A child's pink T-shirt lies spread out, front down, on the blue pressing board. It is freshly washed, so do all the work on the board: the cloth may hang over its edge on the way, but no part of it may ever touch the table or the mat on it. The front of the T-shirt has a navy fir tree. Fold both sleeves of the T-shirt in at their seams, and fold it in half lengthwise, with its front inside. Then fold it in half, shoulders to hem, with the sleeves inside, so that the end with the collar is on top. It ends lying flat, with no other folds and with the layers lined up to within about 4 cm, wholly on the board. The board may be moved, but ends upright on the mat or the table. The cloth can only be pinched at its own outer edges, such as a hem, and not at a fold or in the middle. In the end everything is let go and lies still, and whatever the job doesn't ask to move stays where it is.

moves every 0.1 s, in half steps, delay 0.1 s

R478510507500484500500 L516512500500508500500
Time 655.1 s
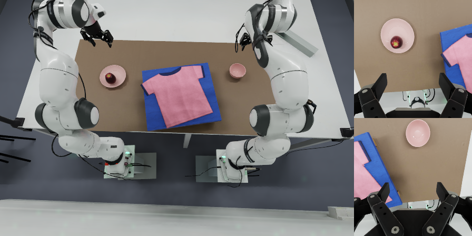C570 R600701422501600497599498485088e597657308 L396695425501600500599499489087e394657310

R455522512500468500500 L531524501500518500500
R436532519500454500495 L544536501500526500500
R426538521502446501495 L551542502500530500500
R428540522502444501493 L555544500502532501493
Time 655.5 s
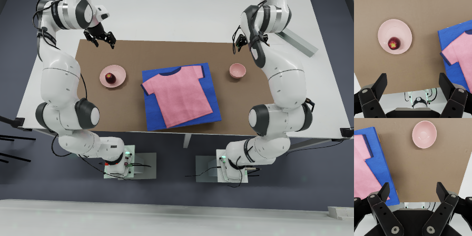C570 R594703423501600497600499500085e596657309 L399698425501600499598499482087e394657310

R431540522502444501500 L554544499503532500493
R432538521501444498495 L555542497503532500491
R432538521501444498500 L552540495503532500500
R432538521501444498495 L552540492503532500495
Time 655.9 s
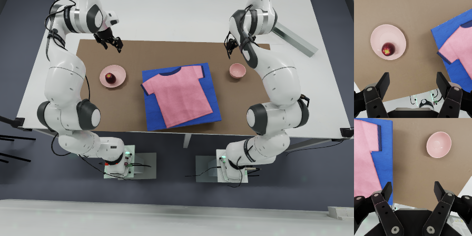C570 R582709427500600497596500528079e595658312 L408705426501600499595499467079e395657310

R435538520501444498500 L552540492503532500500
R438540523503444497500 L550540491503532500495
R438540523503444497500 L550540491503532500500
R438540523503444497495 L549540492503532500495
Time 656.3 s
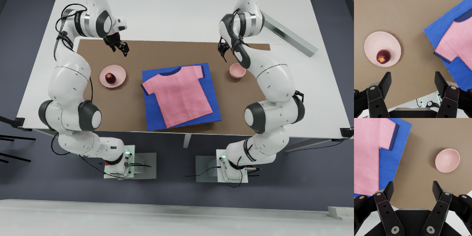C570 R571715429500600497584502554076e593659315 L415711426501600499588499453074e396657310

R439542522503444497495 L549542492503532500500
R441542523504444498493 L548544494503532500500
R441542523504444498500 L546544495503534500500
R439544524503444497495 L548548496503532500495
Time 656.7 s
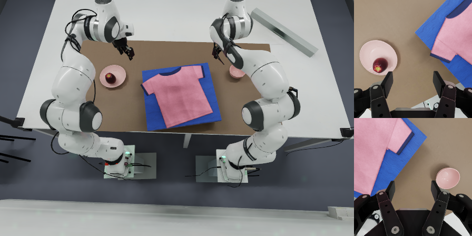C570 R560721432500600498566502576069e591661318 L423717426501600499580499440071e397657310

R437548525503446497500 L549550498503532500495
R432550526503446497495 L551554499503530500492
R431550528504448498500 L551558499503530500500
R433548529504448498495 L550560501503530500495
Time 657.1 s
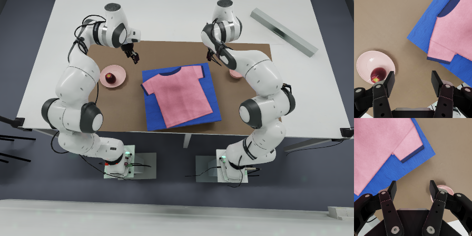C570 R550728434500600498543502590064e589663322 L430725425501600499571499429064e398657310

R434548530504448498500 L548560502502530501500
R433548532501448498494 L548562502502530501495
R432548533501448498500 L547562504502530501500
R432548536503446500494 L544562504502532501494
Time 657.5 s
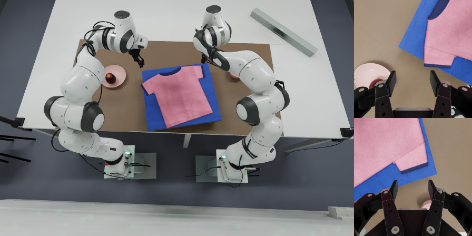C570 R540737436500600498518501598059e587666327 L438734425501600499560498420059e400658312

R433548538503444500500 L541560504503532503500
R437546536503444500495 L539558504503532503494
R439544534503444500500 L539554504503532503500
R442542534503448500495 L536552504505532504495
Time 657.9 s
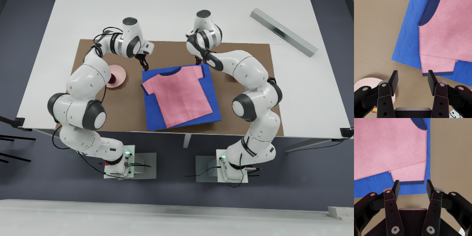C570 R530745439500600499490502599053e584670333 L445743425502600498548498412053e401659315

R443540533504452501500 L533552505505530504500
R444542531504466501500 L533552505505522504500
R448540529503480500500 L533550505503514503500
R455534527503490500500 L529544506503508503500
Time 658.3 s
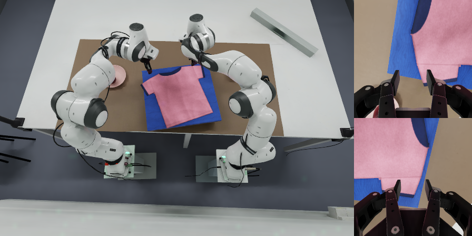C570 R522752442500600499469501595049e581674338 L450750425502600498537498407050e402660318

R468522525503494500500 L519530506505506504500
R475518523 L515526507505504504500
R480514523 L513522506505502504500
R483514520 L515522505
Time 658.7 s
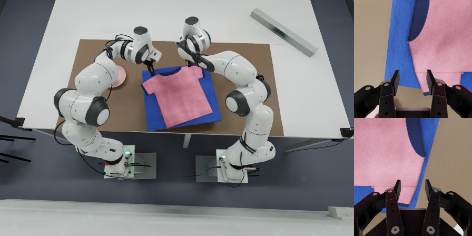C570 R517757443500600499466501594049e579678342 L454756425502600498535498406050e403661320

R482514518 L513522503
R483514517 L513522503
R483514517 L512520505
R484514518 L512520505
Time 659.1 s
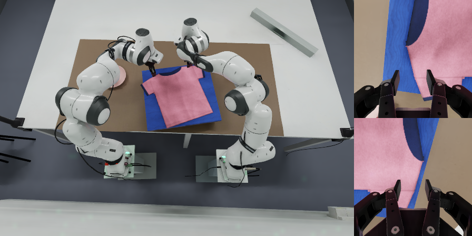C570 R515760444500600499465501594049e578680343 L456758425502600498534498406050e404661322

R484512518 L512518505
R488506516 L507512504
R491502516 L505508504
R494498516 L502504504
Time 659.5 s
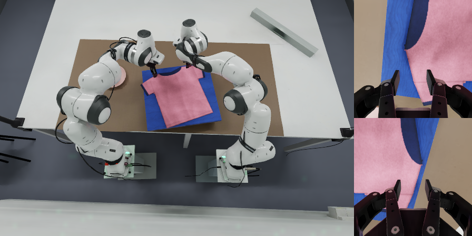C570 R514762444500600498465501594049e577681344 L457760425502600498534497406050e404662323

R495498515 L500502506
R495498515 L500502506
R495498512 L500504503
R494498510
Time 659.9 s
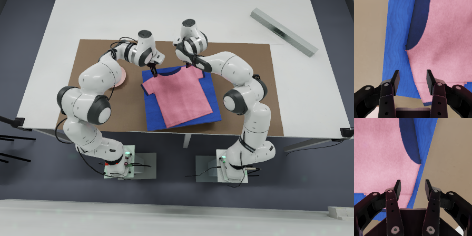C570 R514761445500600499465501594049e577681344 L458760425501600499534499406050e404662323

R496500507
R496500505
hold
hold
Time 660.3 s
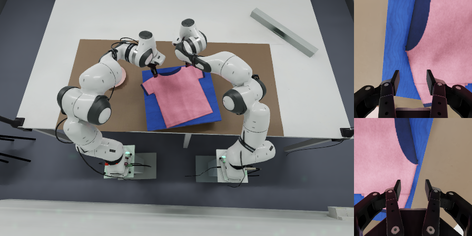C570 R513761446500600500466500594049e577682345 L458761425500600500534500406050e405662323

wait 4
R503500497
R504500498
R504500498
R504500498
R503500497
R503500497
R503500497
R503500497
R503500497
R503500497
R503514497 L500512503
R503526497 L500524503
R501532498 L500530503
R500536500 L500536503
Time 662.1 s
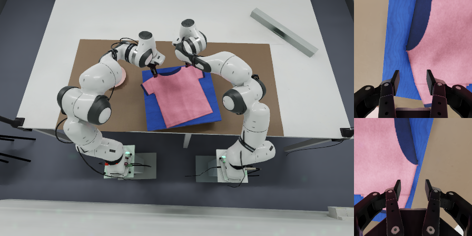C570 R513763446501600500466500594049e577682345 L457762426500600500535500406050e405662323

R497534503 L500534503
R497530503 L500530503
R497528503 L500526503
R499526504 L500524503
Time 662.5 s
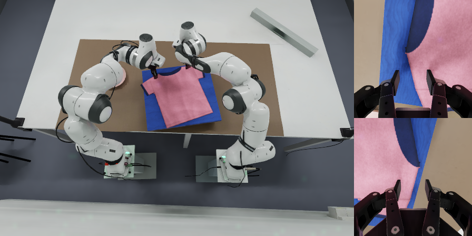C570 R513767446501600499466501594049e577683346 L457766426500600500534500406050e405662324

R499526504 L502524501
R499522504 L502522501
R499518504502500501460 L502516501500500500460
R499514504502500501460 L502514501500500500460
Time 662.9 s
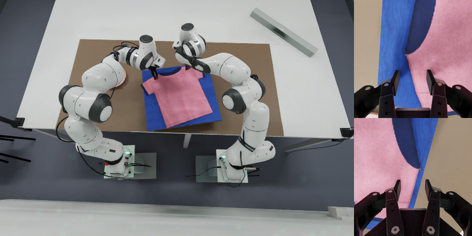C570 R513769446501600499466501594049e577684346 L457768426500600500534500406049e405663325

R498514506503500503460 L502514501500500500460
R495518512505500504468 L495518509500498500468
R499520507503500503483 L493522505500498500485
R500518506502500501488 L496518505497498500489
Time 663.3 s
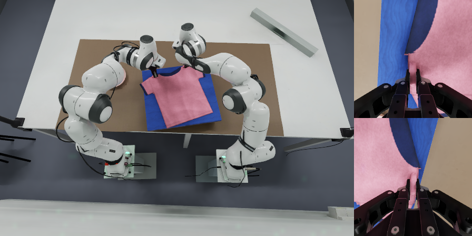C570 R513768446500600499466501594013e577683346 L458768426500600501534500406012e405663325

R502518504502500501488 L496518505497498500489
R502518504502500501488 L496518505497498500489
R502518504 L496518505
R502518504 L496518505
R502518504 L496518505
R502518504 L496518505
R502518504 L496518505
R502518504 L496518505
R502518504 L496518505
R502518504 L496518505
R502518504 L495518503
R502518504 L495518503
R502518504 L495518503
R502518504 L496518502
R507486498 L500486503500504500490
R512452495 L505452504500510500490
R518420489503500500490 L507420504502516501490
R521390481 L510390501502518501490
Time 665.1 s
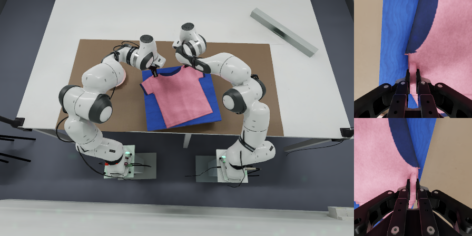C570 R513767446500600500466500594012e577682345 L458766426501600501532501405012e405662324

R523364467507498501490 L515364489503522503490
R524350457509498502490 L517348480506524502490
R527342444510496503490 L520338470509524505490
R532342432510496503490 L519334463512526505490
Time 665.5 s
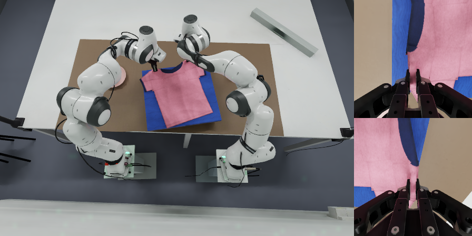C570 R516749445500600506467495594012e579676339 L461750427500600504523504403012e405661320

R534346421512496505490 L519334456513526506490
R535350414512496505490 L518338452513526506490
R538356404516498506490 L517344443516522509490
R539362396519500506490 L518352436519518509490
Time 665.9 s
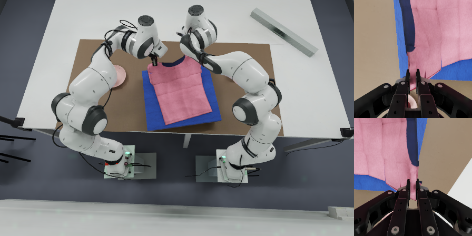C570 R520725439499599515467486593012e583666326 L464726423500599512512512401012e404658311

R540368389520502507490 L519358429521514510490
R540372389522504508490 L517362422523512510490
R537378389523504510490 L514368417523510510490
R536384391525504508490 L512372413522508508490
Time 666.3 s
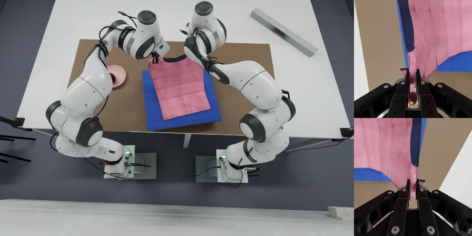C570 R524705426498597525470475592012e586658307 L468706415498597524504524403012e402656300

R533394394526502509490 L510382406522504508490
R530400394526500509490 L508388402522500508490
R528404394528498511490 L507396397522498508490
R526406396528498511490 L505400396520498507490
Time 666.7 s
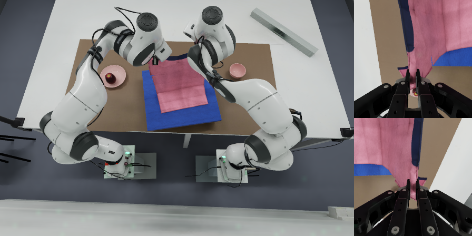C570 R527688412498593538473463589012e587655286 L471688403497593536500536407012e400656289

R519404429528496511490 L499402431520498507490
R511404462528494511490 L493402465523498507490
R501428511519494511490 L488428514516498506490
R494454550512492510490 L488454548509498505490
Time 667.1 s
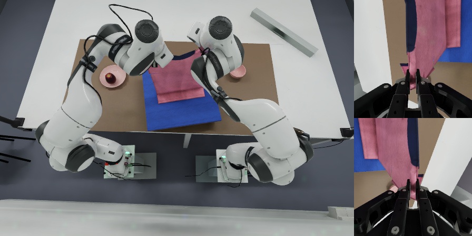C570 R529674403497586551474450583012e589656272 L472674395495588548499548412012e398656282

R492472577506494508490 L488476572
R487474595503494505490 L491484590
R486470605505494504490 L496484597500502503490
R481464608505494504490 L499482599
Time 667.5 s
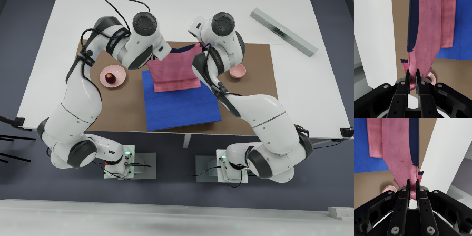C570 R529672412494584554475446581012e588655276 L468670404492586551500551414012e400656286

R480462606506494502490 L499480597502504501490
R479460604506496502490 L498476594
R478460602505496504490 L496476594503504503490
R478462602505498504490 L494474593
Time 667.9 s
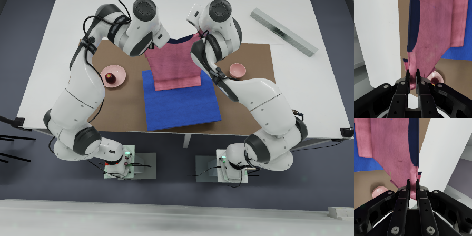C570 R527671426494583556474445579012e587655290 L467669418492585552500552414012e402656296

R481462602503498505490 L496476594504504501490
R482466601503500505490 L496476594
R482460598 L496470594504504501490
R483458591502500504490 L495466588504504501490
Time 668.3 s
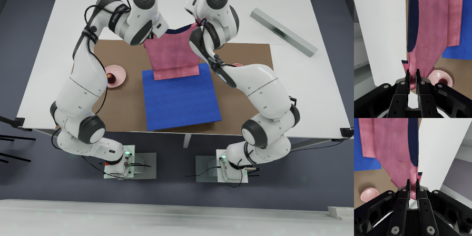C570 R525669440493581558473443577012e586657305 L465667432491584554500554416012e405657307

R482460567 L498468567
R482458548505498507490 L498464548506504500490
R484452534510498506490 L497458534509502502490
R487444518515500505490 L497448519511502502490
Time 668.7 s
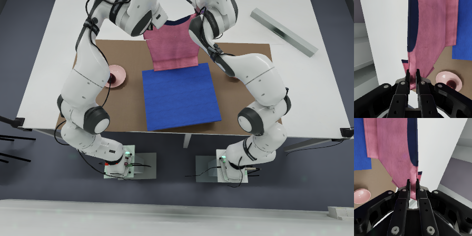C570 R524665451492580559474441576012e585661317 L464665442491582556500557418012e407659315

R488436508517500504490 L501440508513504503490
R489434504519500506490 L506440502514504502490
R492434501520500504490 L506440500516504503490
R495448496514500502490 L504456498510502503490
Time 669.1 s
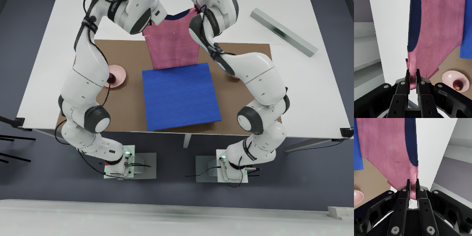C570 R522659454490576565475435572012e585661318 L463658444491578562499562422012e407660316

R499462492510500501490 L501470496506502502490
R499474492 L501480493
R501478493 L501484493
R501482493 L501484493
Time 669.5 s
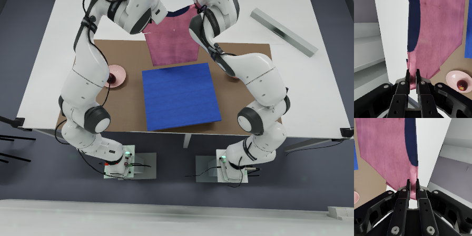C570 R522656454490573568475432569012e585661317 L464655445490576564498565424012e407660316

R501482493 L501484493
R501484493 L500488494
R502488494 L497492495
R503494497 L495498496
